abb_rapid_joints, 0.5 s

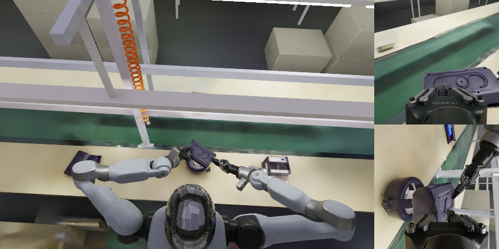R joints -128 -10 53 123 -24 10 9, 401 -133 214, 49 76 -42, 26 34 91, 19. L joints 3 -36 60 -125 -87 20 -39, 475 -11 203, 64 -52 -57, -63 -78 0, 12. Camera -87 14 1412, 52 1 -86, 5 -100 2
T_ROB_R: MoveAbsJ [-127.8,-10.5,53.5,123.0,-24.4,9.7,9.1], vmax, fine, tool0;
T_ROB_R: g_MoveTo 18.9;
T_ROB_L: MoveAbsJ [3.3,-36.5,60.4,-124.8,-87.1,20.5,-38.9], vmax, fine, tool0;
T_ROB_L: g_MoveTo 11.6;

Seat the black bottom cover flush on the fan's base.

T_ROB_R: MoveAbsJ [-128.5,-12.1,52.7,121.7,-24.1,9.5,7.3], vmax, fine, tool0;
T_ROB_R: g_MoveTo 52.4;
T_ROB_L: MoveAbsJ [2.0,-34.5,59.4,-128.3,-89.9,22.0,-40.7], vmax, fine, tool0;
T_ROB_L: g_MoveTo 11.9;
